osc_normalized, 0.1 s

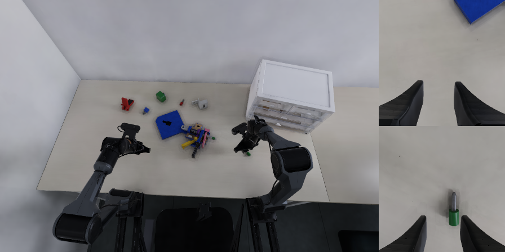R 267 -253 55, -8 -5 -100, 51 -86 0, 32. L 222 271 167, 36 -5 -93, -20 -98 -2, 29. Camera -93 13 992, 46 2 -89, 3 -100 -1

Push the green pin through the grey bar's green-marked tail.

[-0.002, -0.017, 0.002, -0.011, 0.015, 0.003, 0.32, -0.007, 0.003, -0.003, -0.007, -0.001, 0.018, 0.41]
